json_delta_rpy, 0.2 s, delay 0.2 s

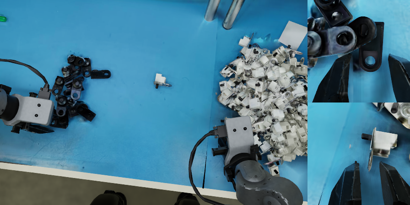R 278 -151 11, 57 19 -80, 30 -95 -1, 18. L 254 225 13, -5 -57 -82, -100 2 4, 32. Camera 173 -9 837, 18 3 -98, 15 -99 0

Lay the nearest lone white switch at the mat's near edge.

{"left": {"position": {"x": -0.4, "y": -0.2, "z": -0.2}, "grip": 0.39}}
